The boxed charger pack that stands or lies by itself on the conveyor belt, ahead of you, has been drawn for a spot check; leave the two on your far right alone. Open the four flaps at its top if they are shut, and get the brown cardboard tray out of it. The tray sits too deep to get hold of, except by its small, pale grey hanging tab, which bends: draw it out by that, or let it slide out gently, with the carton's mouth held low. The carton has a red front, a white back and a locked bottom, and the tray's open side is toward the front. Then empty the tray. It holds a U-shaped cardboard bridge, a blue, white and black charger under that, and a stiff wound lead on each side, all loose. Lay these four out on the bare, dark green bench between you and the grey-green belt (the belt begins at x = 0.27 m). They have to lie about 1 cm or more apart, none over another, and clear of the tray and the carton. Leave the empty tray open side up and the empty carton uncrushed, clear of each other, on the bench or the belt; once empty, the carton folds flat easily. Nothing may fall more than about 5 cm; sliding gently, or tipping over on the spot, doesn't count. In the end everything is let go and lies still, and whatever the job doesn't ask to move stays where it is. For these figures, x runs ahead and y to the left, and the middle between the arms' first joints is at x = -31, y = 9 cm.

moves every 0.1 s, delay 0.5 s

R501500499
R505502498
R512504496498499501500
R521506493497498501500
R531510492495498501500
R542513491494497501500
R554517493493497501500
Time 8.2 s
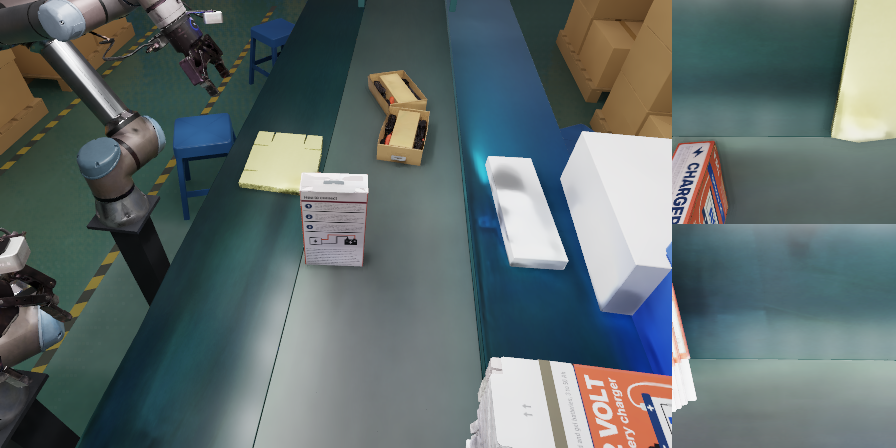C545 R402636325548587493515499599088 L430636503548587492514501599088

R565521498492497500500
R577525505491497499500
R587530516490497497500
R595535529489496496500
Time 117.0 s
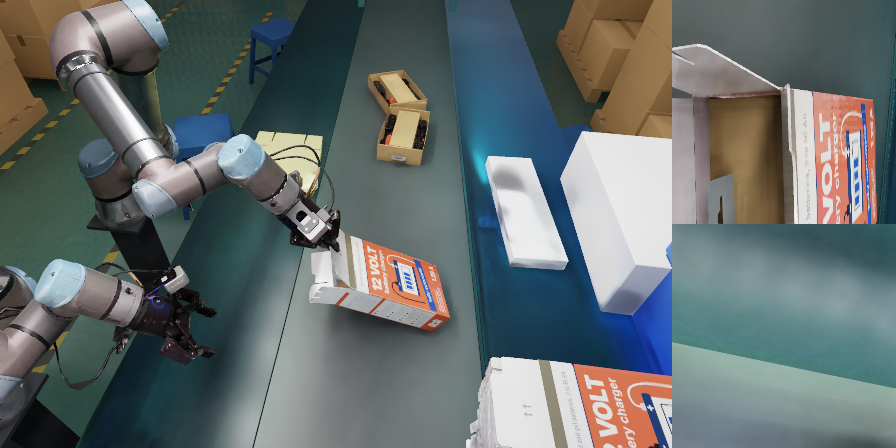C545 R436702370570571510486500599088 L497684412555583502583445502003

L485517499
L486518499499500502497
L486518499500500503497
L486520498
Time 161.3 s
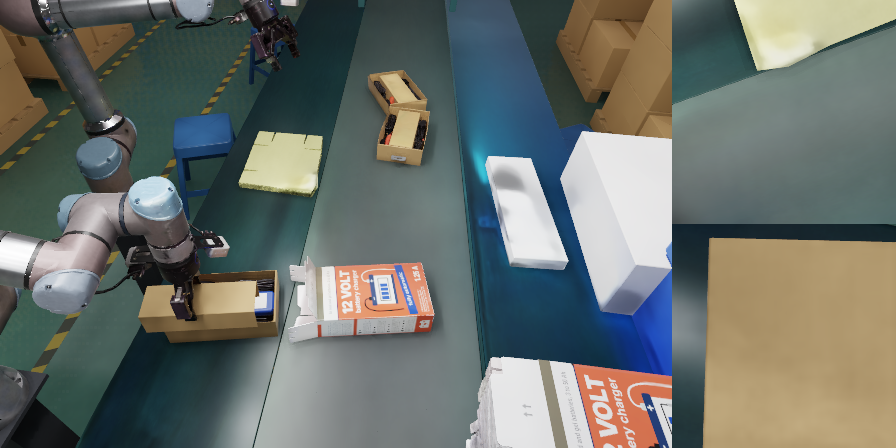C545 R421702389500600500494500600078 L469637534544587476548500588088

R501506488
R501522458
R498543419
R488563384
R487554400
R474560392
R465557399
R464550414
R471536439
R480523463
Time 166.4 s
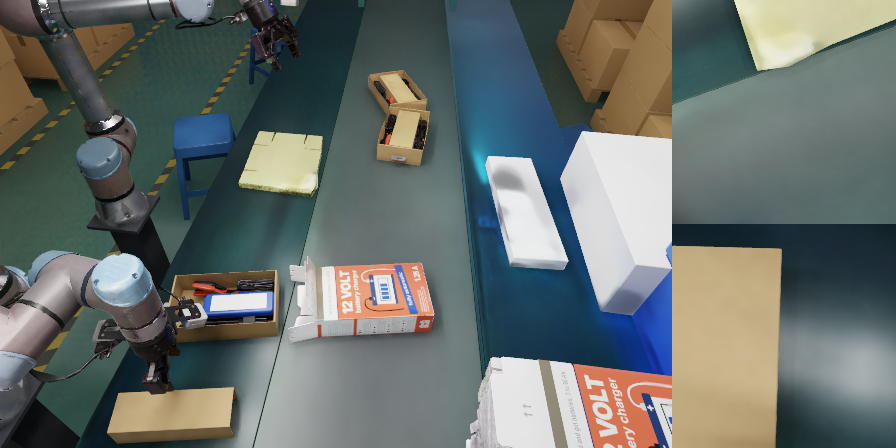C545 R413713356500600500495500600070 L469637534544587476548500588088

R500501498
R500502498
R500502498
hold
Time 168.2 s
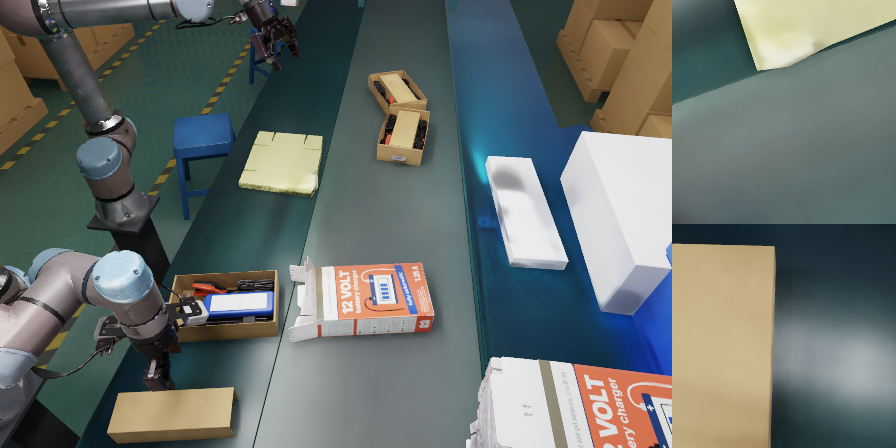C545 R414712358500600500495500600070 L469637534544587476548500588087

R528520602
R519518588
R510512558
R506507536
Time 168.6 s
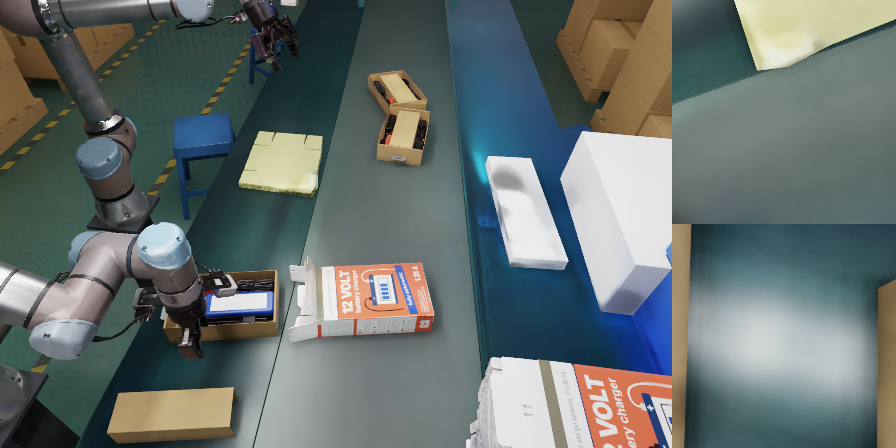C545 R427715379500600500495500600070 L469637534544587476548500588087

R503504520
R502502510
R502500505
R501500502
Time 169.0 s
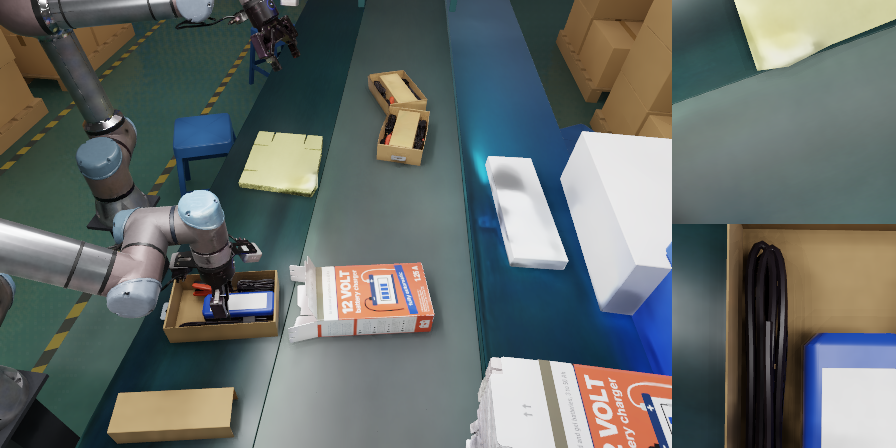C545 R434720403500600500495500600070 L469637534544587476548500588087

hold
hold
hold
hold
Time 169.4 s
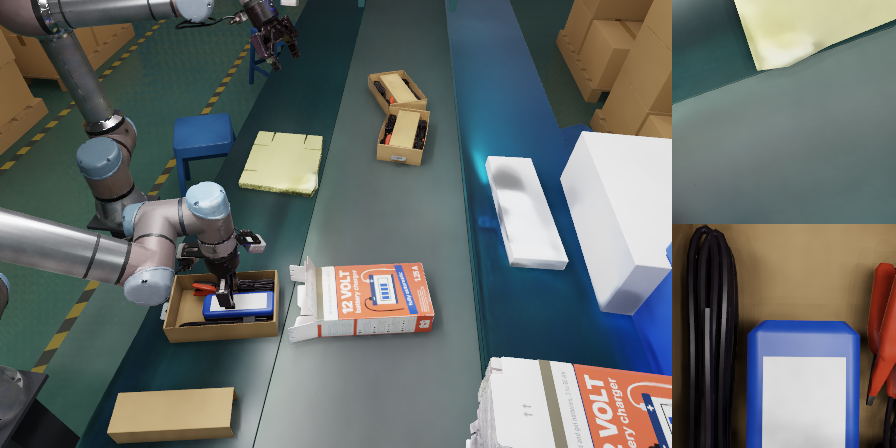C545 R435721408500600500495500600070 L469637534544587476548500588087

R502505499
R503511499
R503515499
R503519499
R503522499
R503521499
R502518499
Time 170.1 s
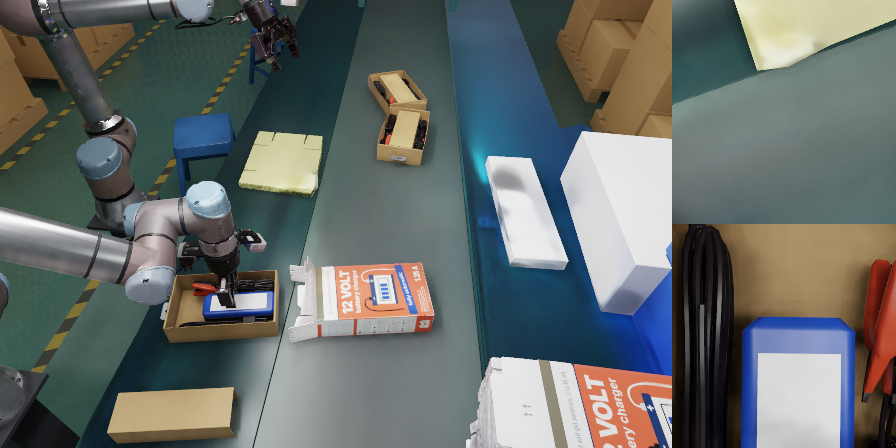C545 R435721408500600500495500600070 L469637534544587476548500588087

R501515499
R500513499
R499512499
R499511499
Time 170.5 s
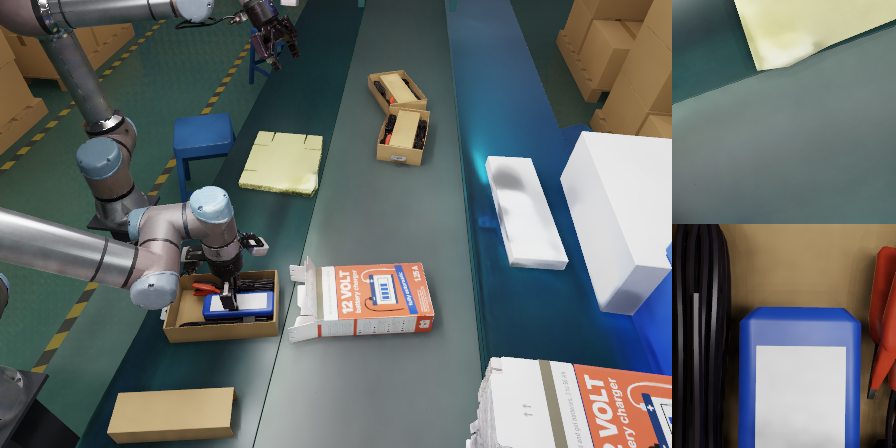C545 R436725409500600500495500600070 L469637534544587476548500588087

R499511499
R499508499500500500460
R498506499500500500460
R498504499500500501460
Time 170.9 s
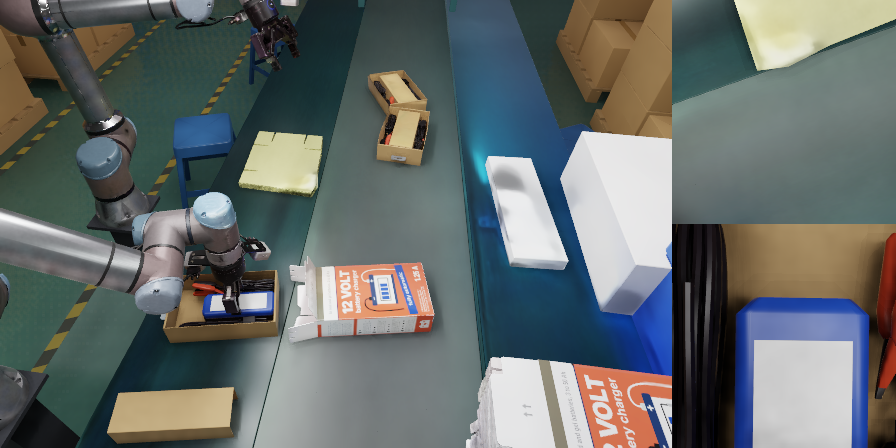C545 R437729409500600500495500600070 L469637534544587476548500588087

R498503499
R498503499499500501460
R498502499499500501460
R498502499499500501460
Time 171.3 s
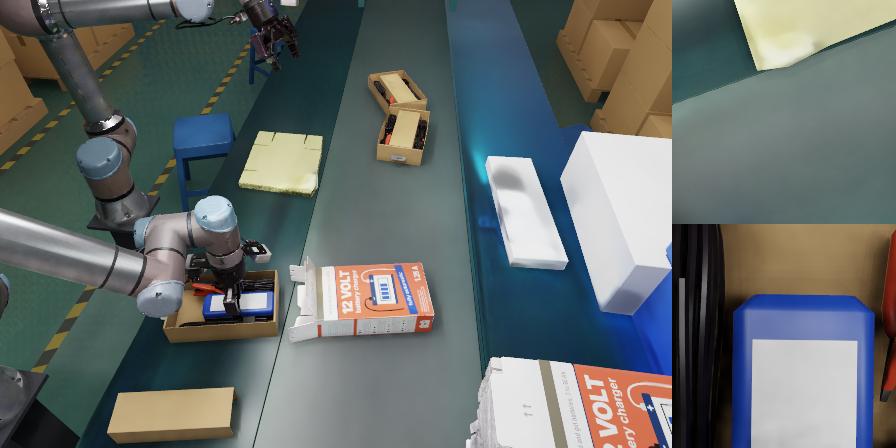C545 R437731409501600500495500600070 L469637534544587476548500588087

R498502499
R498502499
R498502499
R498502499
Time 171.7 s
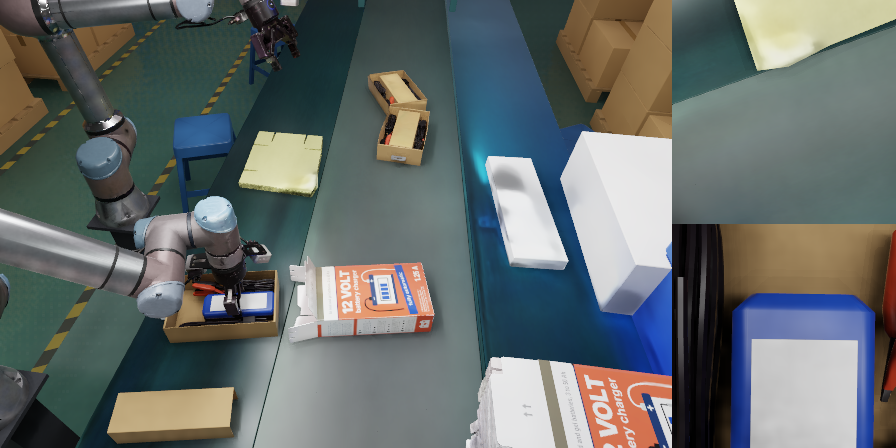C545 R437731409500600500495500600064 L469637534544587476548500588087

R496482498
R494461498
R490445491
R489433485
R483436470
R478441456
R474446446
R470450439
R469452436
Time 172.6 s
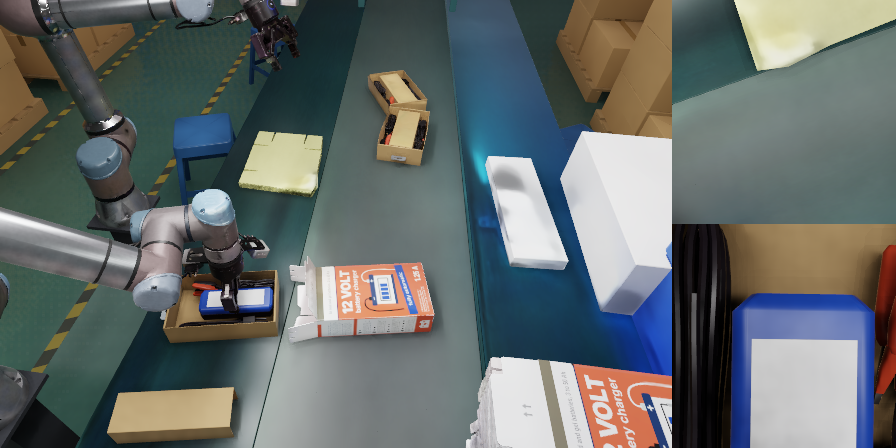C545 R435722408499600499494501600064 L469637534544587476548500588087

R468453434
R475465450
R482476465
R489487480
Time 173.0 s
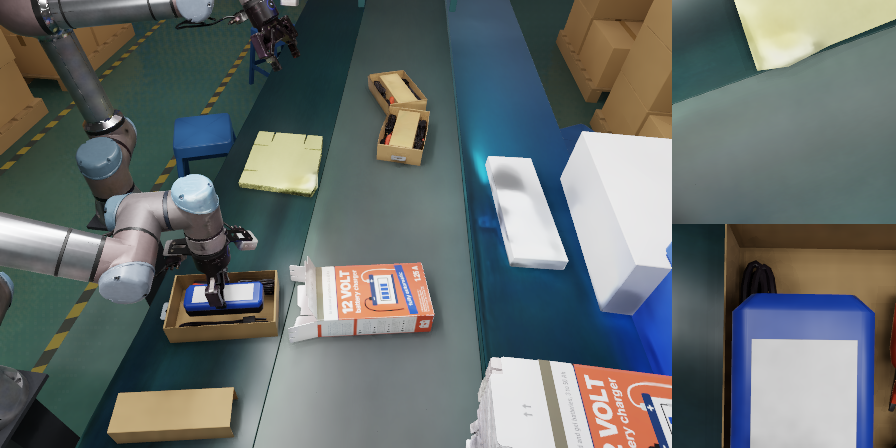C545 R430708397500600499494501600064 L469637534544587476548500588087

R493494490
R496497495
R497499497
R498500499
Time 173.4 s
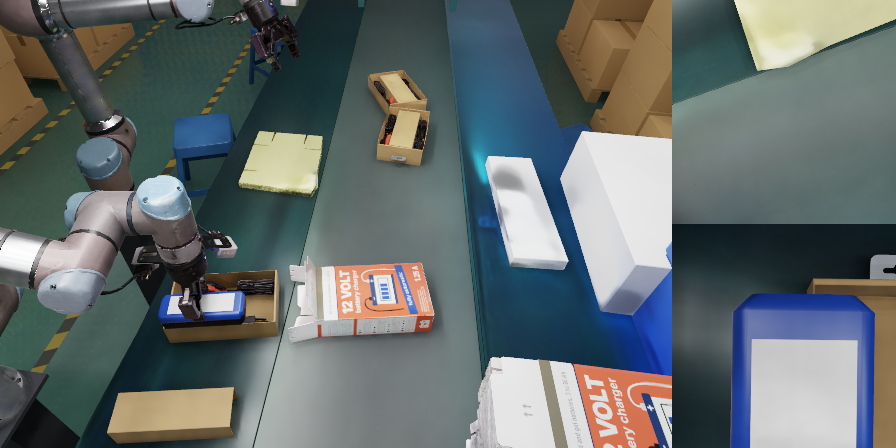C545 R424698384500600499494501600064 L469637534544587476548500588087

hold
hold
hold
hold
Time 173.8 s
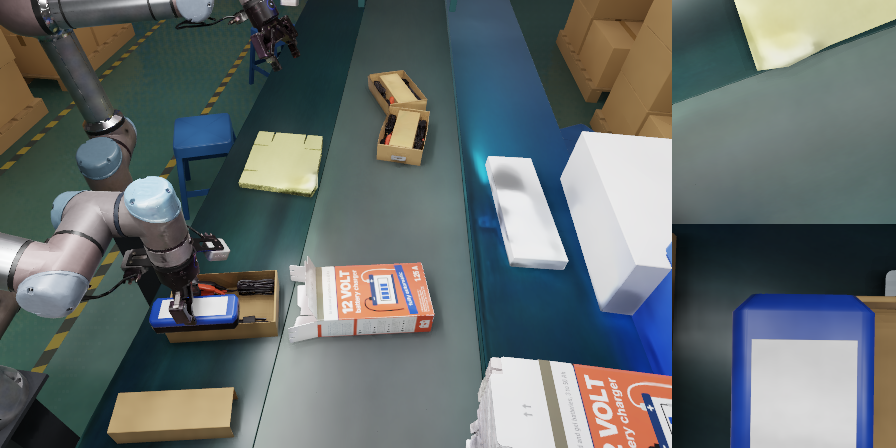C545 R422696381500600499494501600064 L469637534544587476548500588087

hold
R501510497
R501535488
R497566477
R490592467
R483601464
R480588468
R483562477
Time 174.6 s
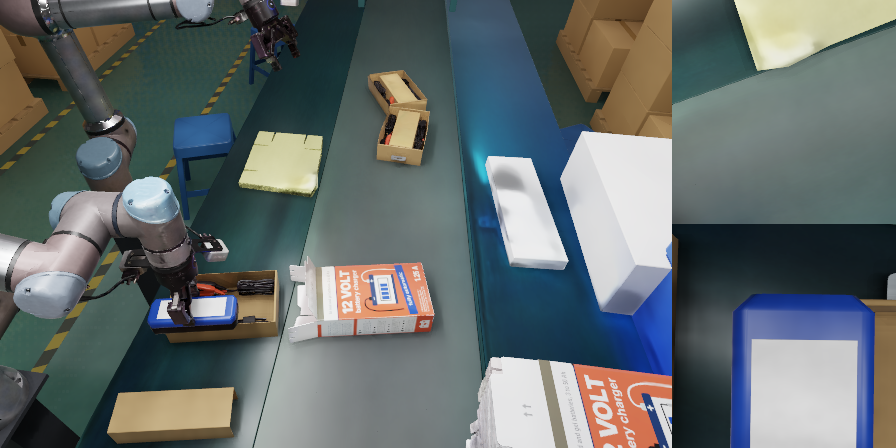C545 R422697381500600499495501600064 L469637534544587476548500588087

R488538486
R493520492
R497510496
R499505498
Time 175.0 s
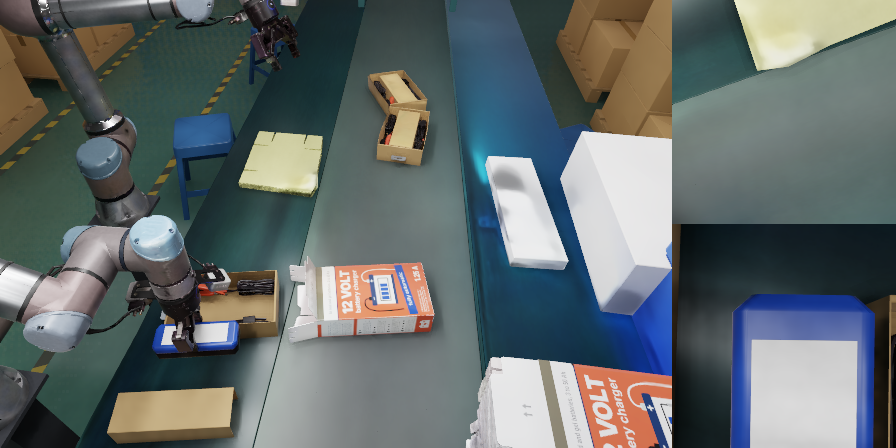C545 R420719374500600499495501600064 L469637534544587476548500588087

R500502499
hold
hold
hold
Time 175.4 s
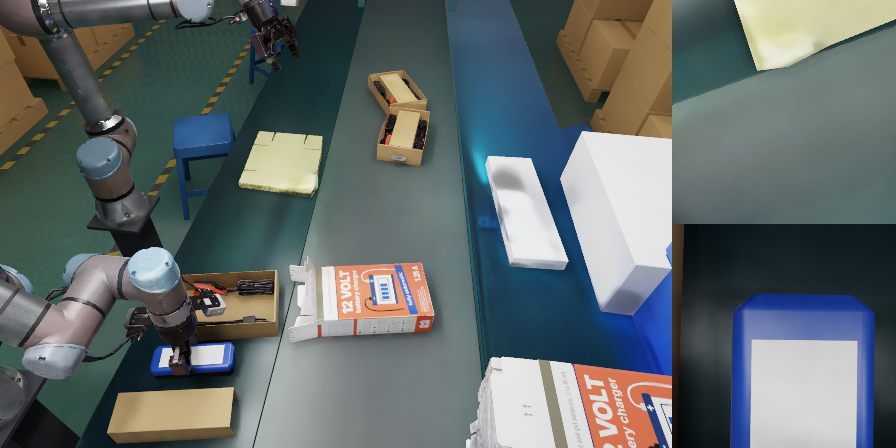C545 R417728370500600499495501600064 L469637534544587476548500588087

hold
R500502500
R500505500
R500508500
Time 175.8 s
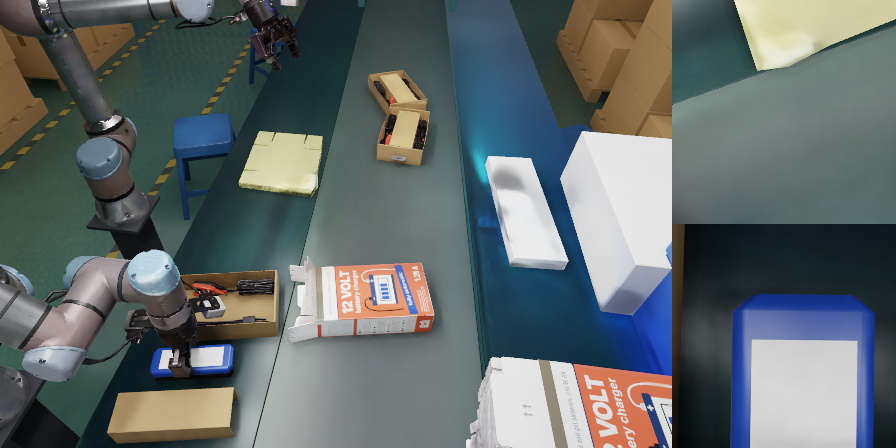C545 R417728370500600499495501600064 L469637534544587476548500588087

R500511500
R500509500500500500514
R500506500500500500514
R500504500500500500514
R499502500500500500514
R499501500500500500514
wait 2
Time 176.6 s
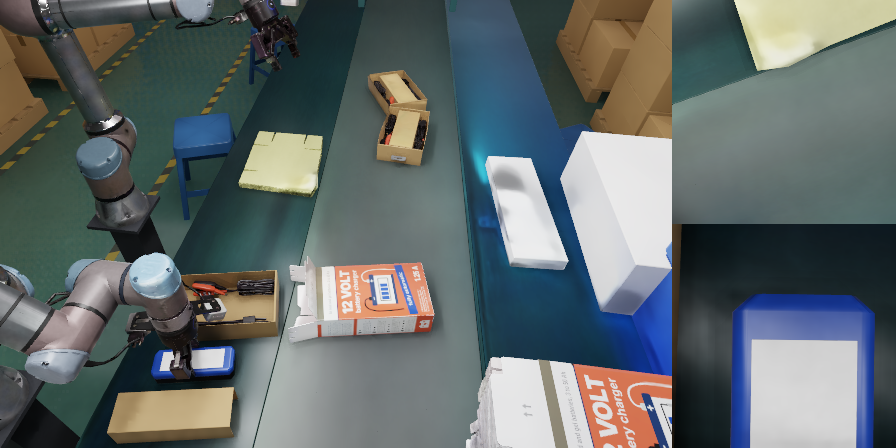C545 R417731370500600499495501600064 L469637534544587476548500588087

hold
hold
hold
hold
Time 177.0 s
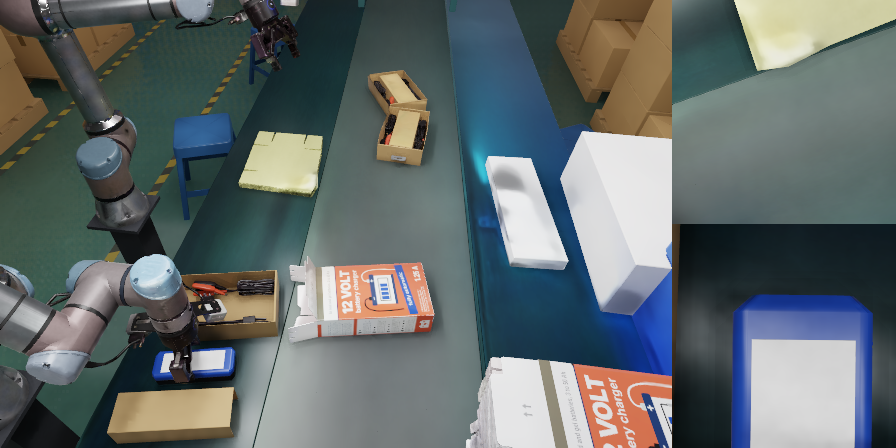C545 R417731370500600499495501600078 L469637534544587476548500588087

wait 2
R501483502500500500460
R502466503500500500460
R505456516500500500460
R509451529
R511452542500500500460
R513454551500500500460
R511465542500500499464
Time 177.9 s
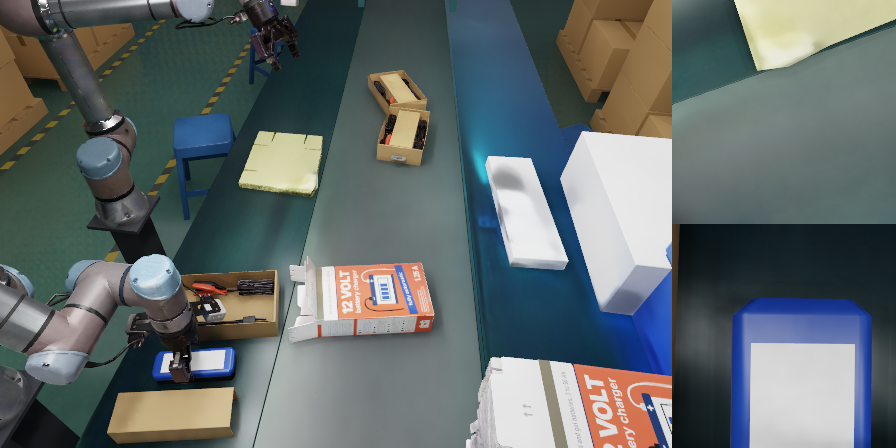C545 R416730370499600499495501600078 L469637534544587476548500588087

R507476530500500499467
R504486518500500499470
R502493509501500500480
R501496505501500500494
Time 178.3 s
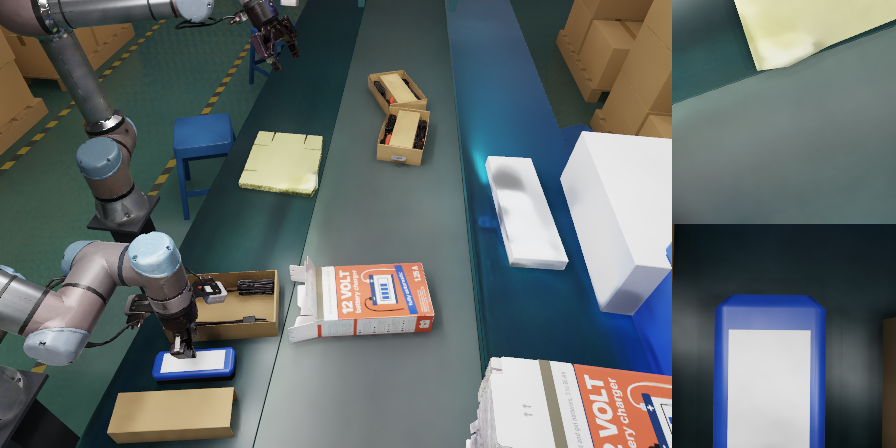C545 R419718377499600499495501600038 L469637534544587476548500588087

R501498503
R501499502
hold
hold
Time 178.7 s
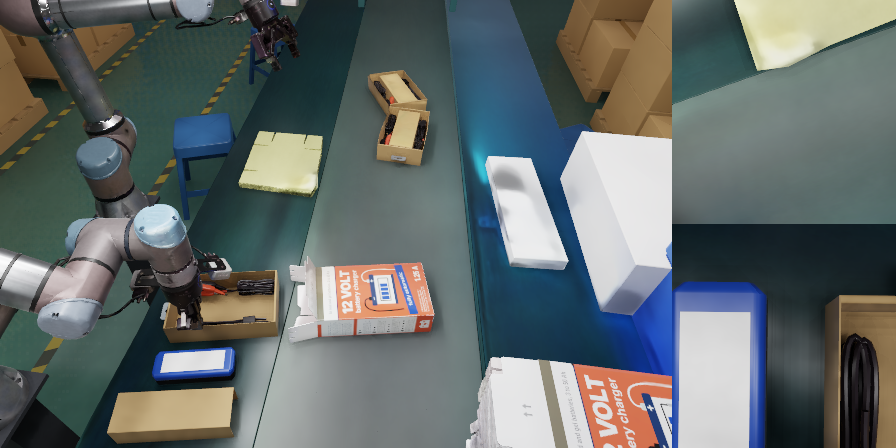C545 R420713384500600499495501600004 L469637534544587476548500588087

hold
hold
hold
R511504520
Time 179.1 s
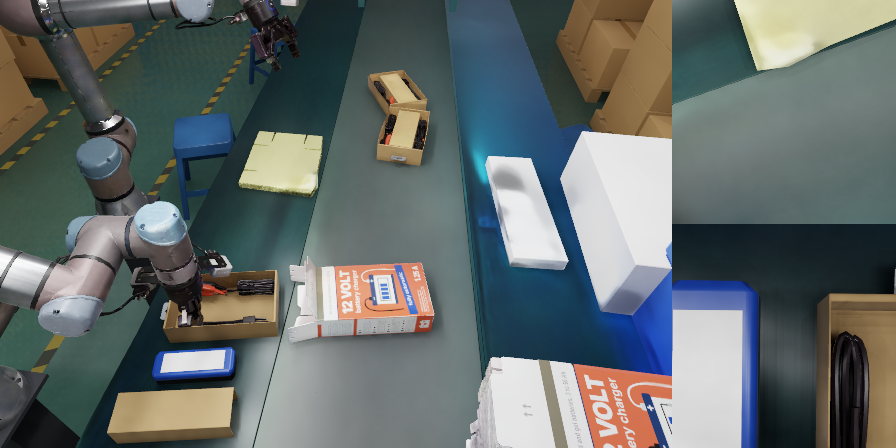C545 R421712385500600500495500600005 L469637534544587476548500588087

R531515570
R544529624
R539527615
R530530618
R517523583
R509516555
R504509531
R502505516
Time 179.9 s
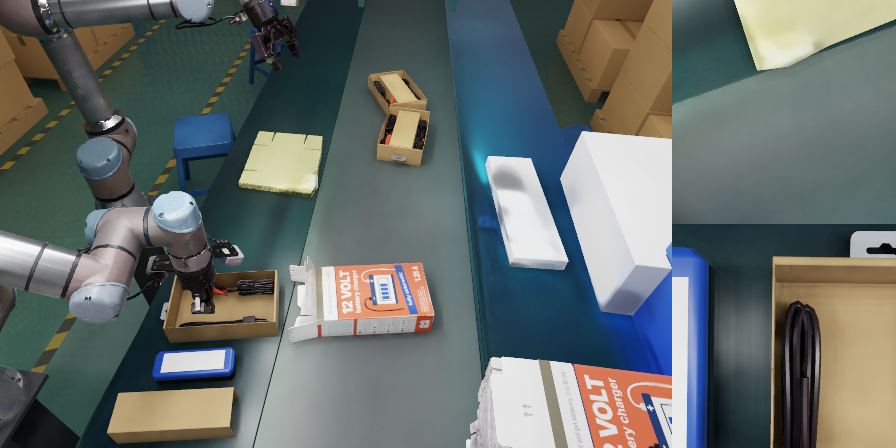C545 R429716402500600500495500600005 L469637534544587476548500588087

R501502507
R501501503
hold
R500499498
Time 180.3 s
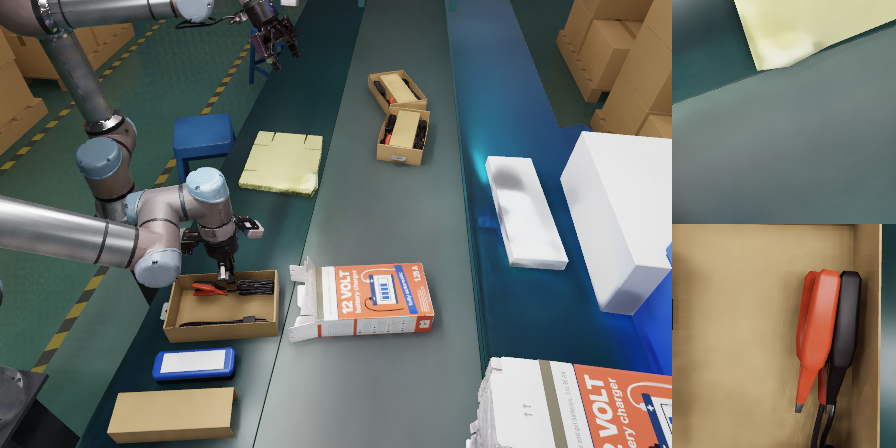C545 R433721421500600500495500600005 L469637534544587476548500588087

R500499497
R500499497
R500499497
R499499498
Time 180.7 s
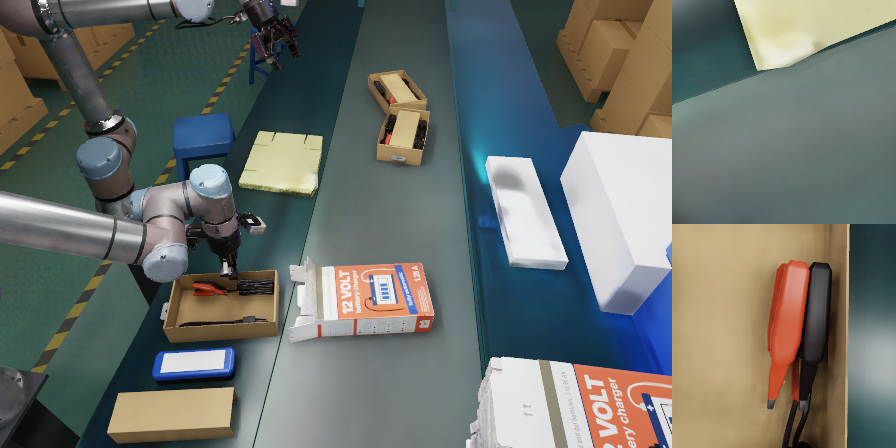C545 R433722423500600500495500600005 L469637534544587476548500588087

hold
hold
hold
hold
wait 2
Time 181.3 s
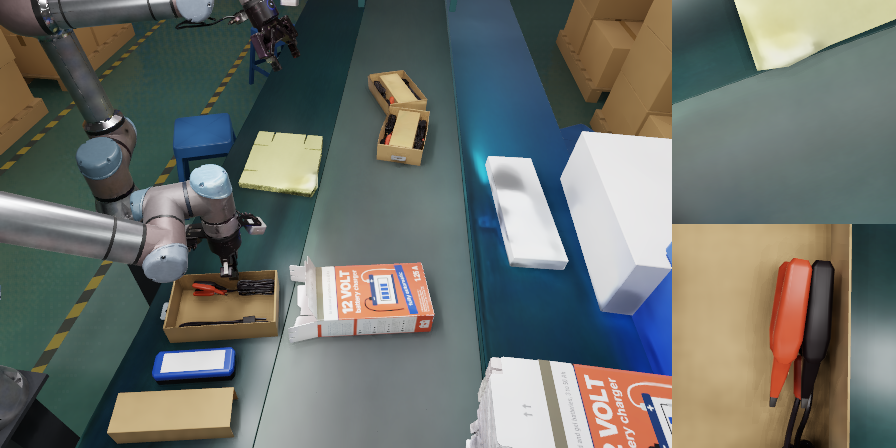C545 R434721423500600500495500600005 L469637534544587476548500588087

R500501500
R500502500
R500503500
R501504500
R501505500
R500506500
R500506500
R500504500
R500504500
R500504500
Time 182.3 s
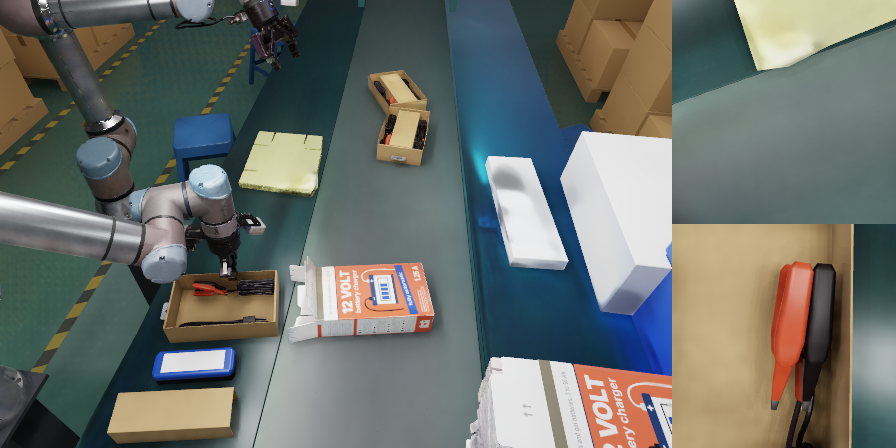C545 R433722422500600500495500600005 L469637534544587476548500588087

R500505500
R500505500
R500505500
R500505500
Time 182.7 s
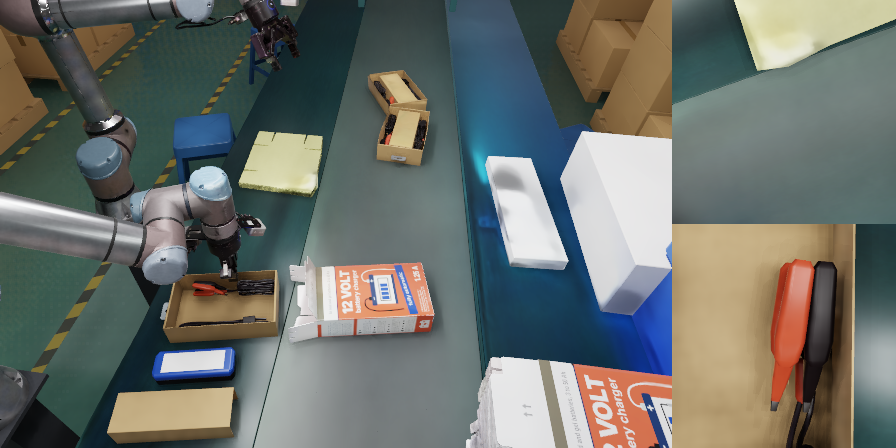C545 R433723422500600500495500600005 L469637534544587476548500588087

R500505500
R500504501
R500504501
R500504501
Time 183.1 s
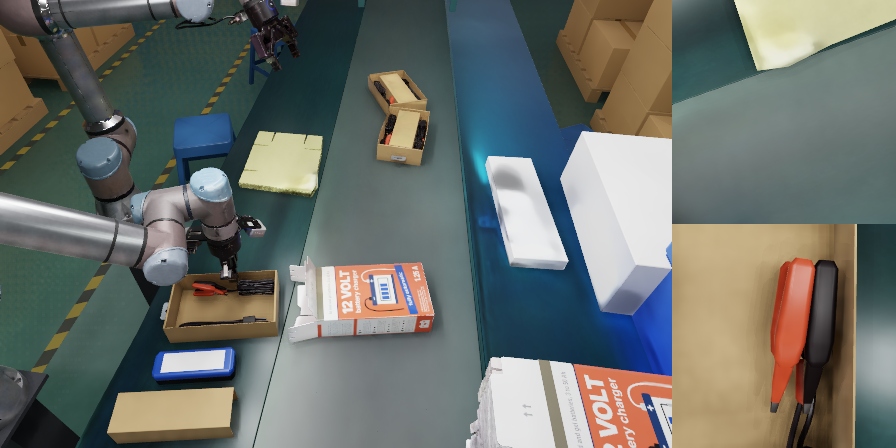C545 R433724422500600500495500600005 L469637534544587476548500588087

R500504500
R500504500
R500504500
R500504500
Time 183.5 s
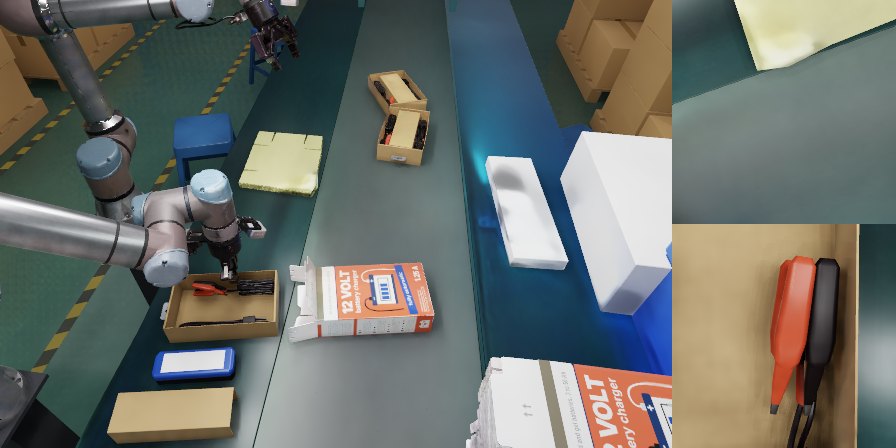C545 R433725422500600500495500600005 L469637534544587476548500588087

R501504500
R500504500
R500504500
R500504500
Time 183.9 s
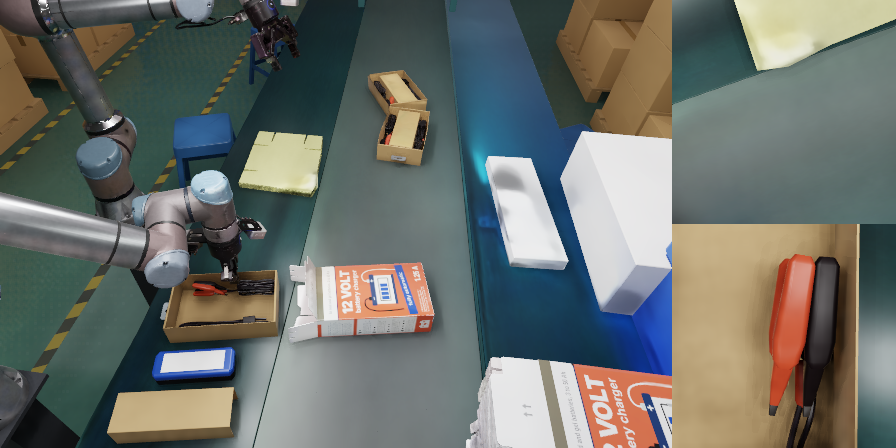C545 R433726423500600500495500600005 L469637534544587476548500588087

R500504500
R500504500
R500504500
R500504500
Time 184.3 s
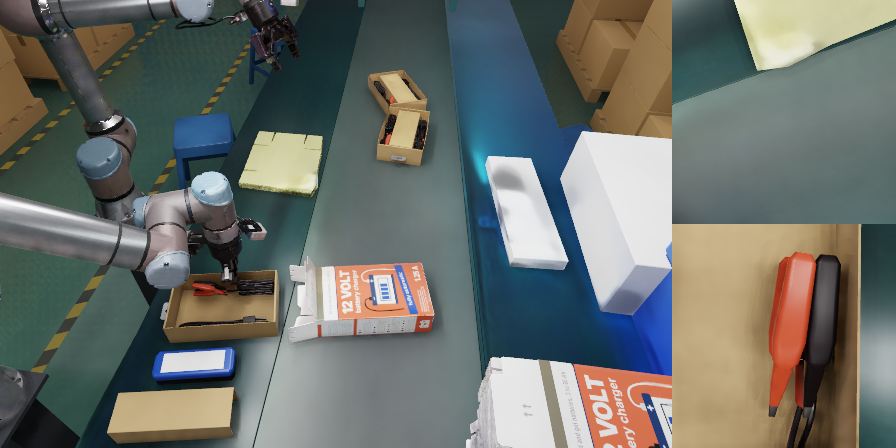C545 R433726423500600500495500600005 L469637534544587476548500588087

R500504500
R500505500
R500505500
R500505500
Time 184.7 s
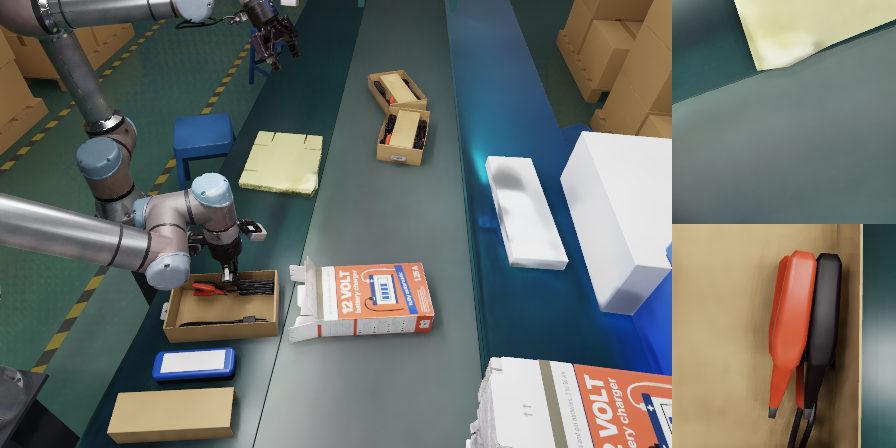C545 R433727423500600500495500600005 L469637534544587476548500588087

R500505500
R500500500
R500500500
R500499500
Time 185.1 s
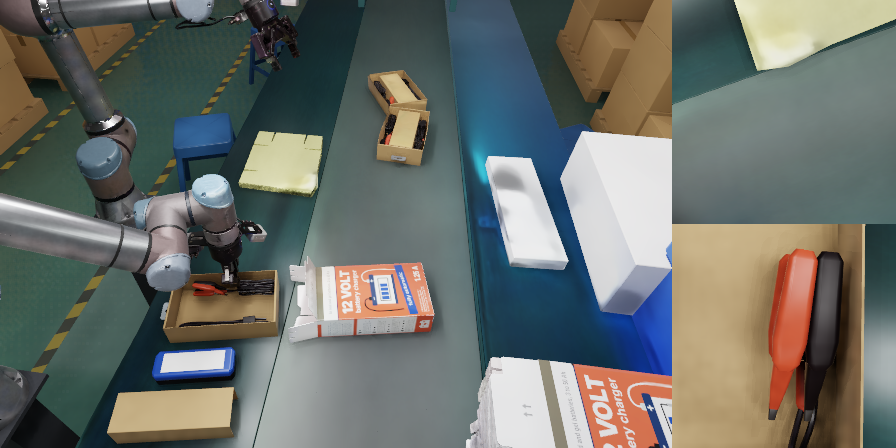C545 R433728423500600500495500600005 L469637534544587476548500588087

R499498500
R499497500
R500496500
R500496500
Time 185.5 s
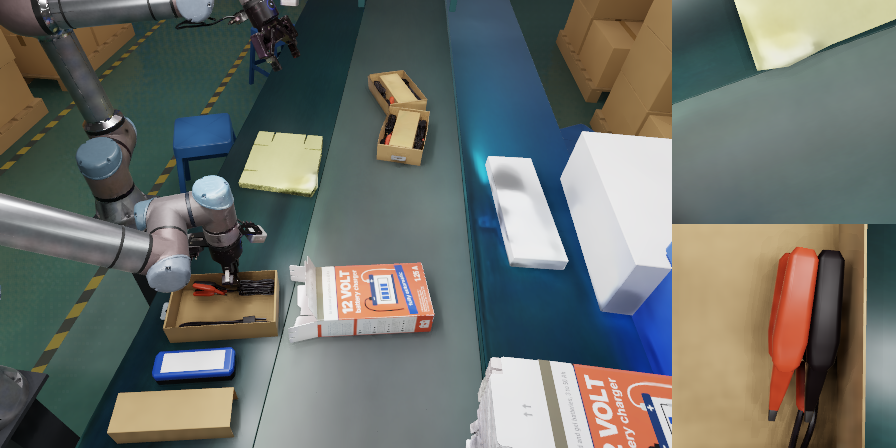C545 R433729423500600500495500600005 L469637534544587476548500588087

R501497494
R502497488
R502497483
R502498479
R502499479
R502499479
R502499481
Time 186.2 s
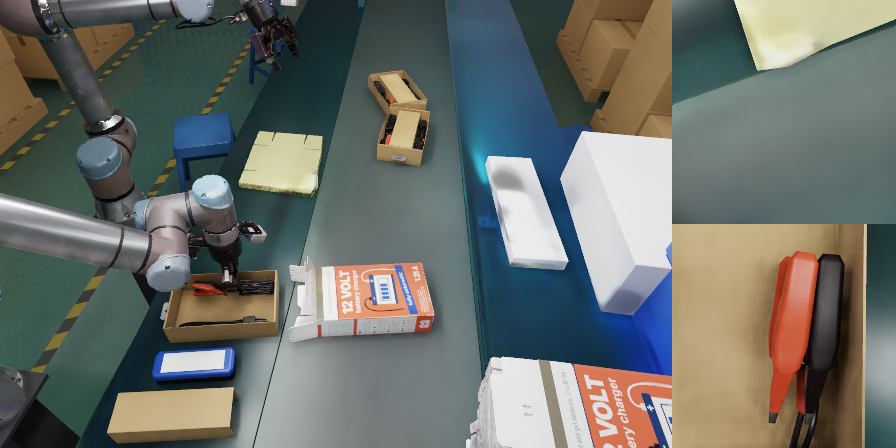C545 R433728422500600500495500600005 L469637534544587476548500588087

R502499482
R501499484
R501499485
R501499488
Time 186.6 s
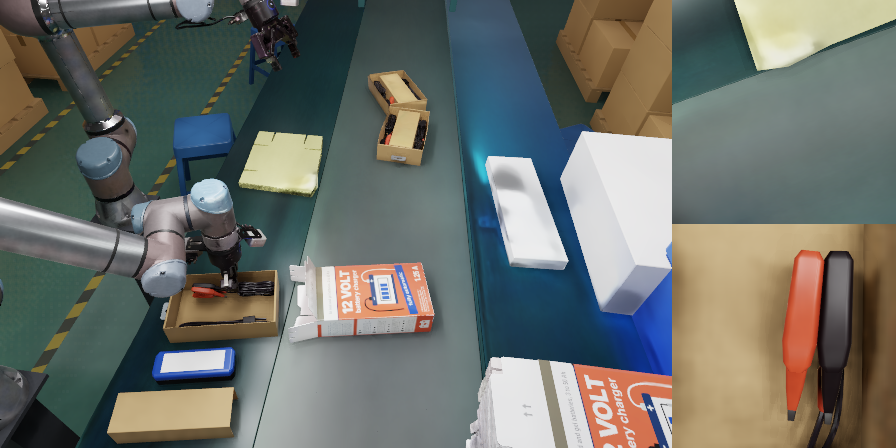C545 R433728417500600500495500600005 L469637534544587476548500588087

R502495489
R502491490
R501488499508500500540
R500485508516500501540
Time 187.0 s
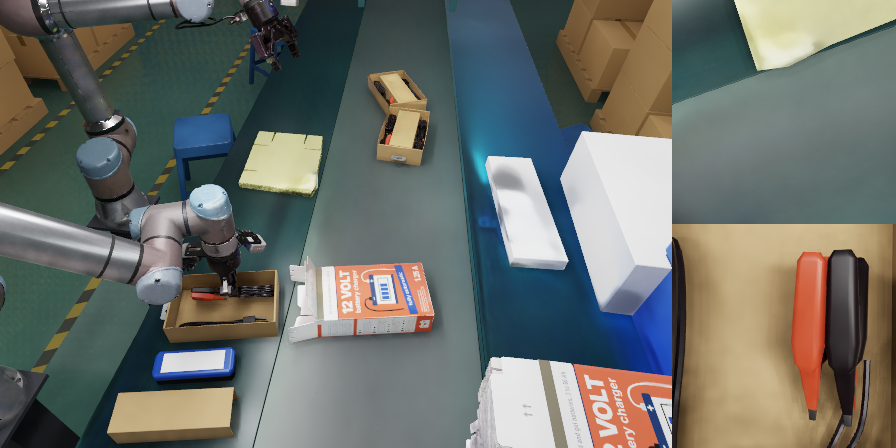C545 R433728413500600500495500600005 L469637534544587476548500588087

R500488510516500501540
R500491508513500501540
R500494505508500500540
R500496502504500500533
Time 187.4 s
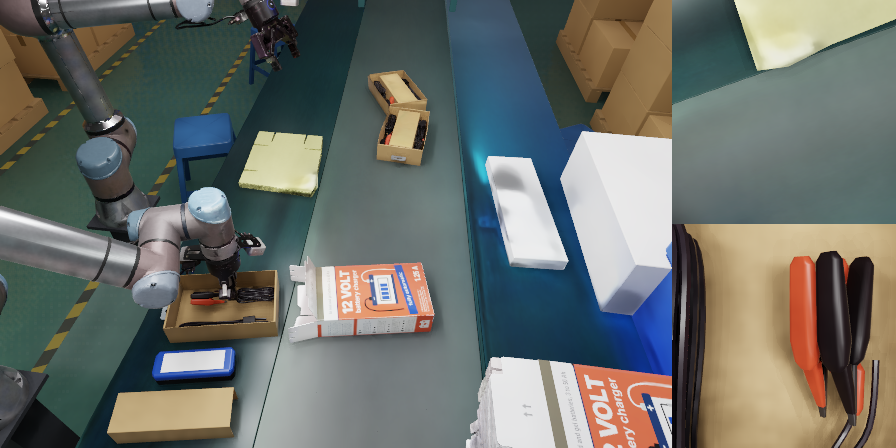C545 R434727411500600500495500600005 L469637534544587476548500588087

R501497501502500500518
R501498500501500500516
R501499500500500500513
R500499499500500500505
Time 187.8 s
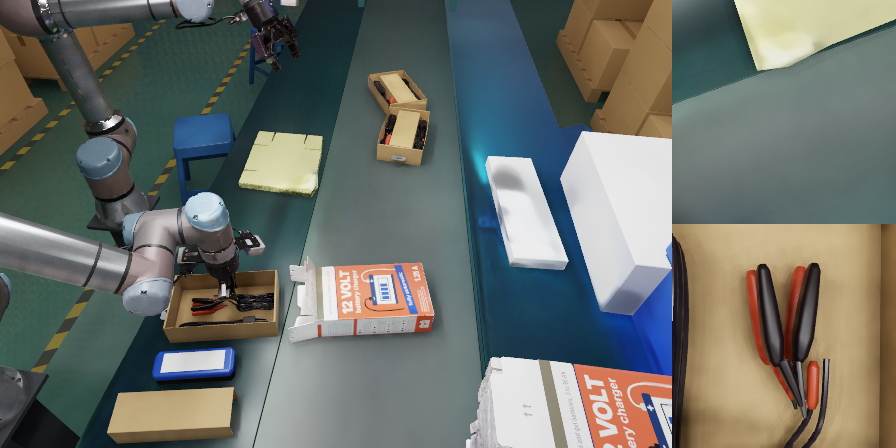C545 R433724413499599513495487599042 L469637534544587476548500588087

hold
hold
hold
hold
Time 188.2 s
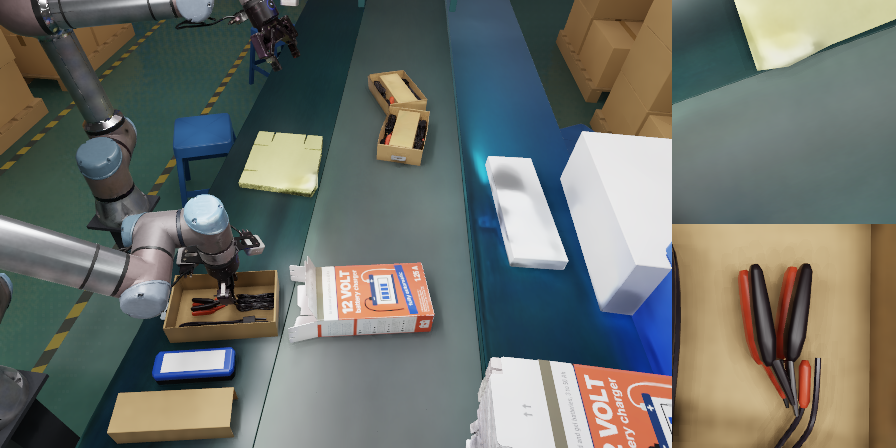C545 R433724414499599514495485599060 L469637534544587476548500588087

hold
R501506500
R501512500
R501516501
R500521500499500500500
R500524500
R500522500
R499521501
R499520501
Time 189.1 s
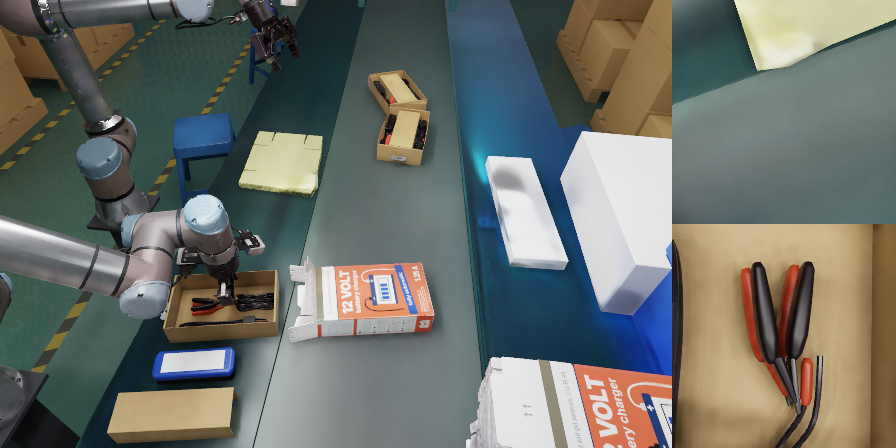C545 R434725413499599514495486599061 L469637534544587476548500588087

R499519501
R499518501
R498518501
R498518501
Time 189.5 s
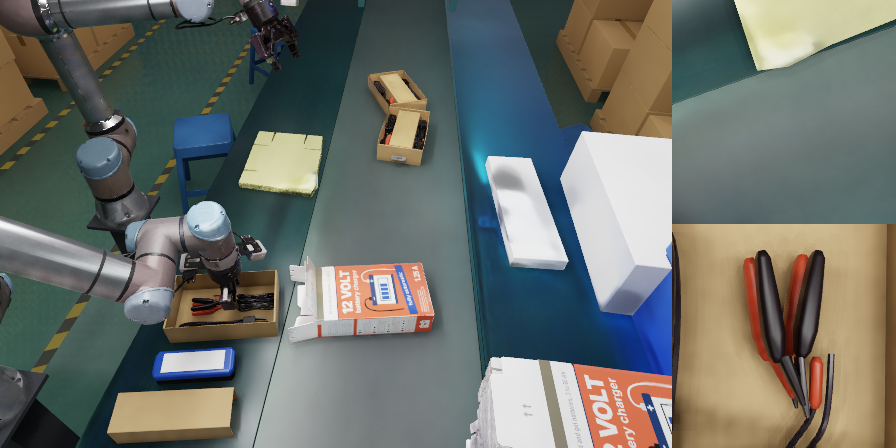C545 R434729413500599513495487599061 L469637534544587476548500588087

R498514501500500500460
R498510501500500500460
R498507500500500500460
R498505500
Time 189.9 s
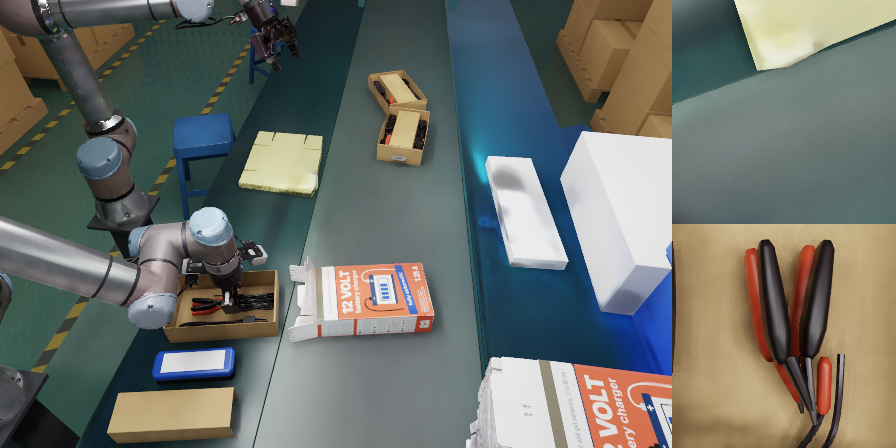C545 R435733413500599513495487599061 L469637534544587476548500588087

R498503500500500500460
R498503500500500501460
R498503500500500501460
R498503500500500501460
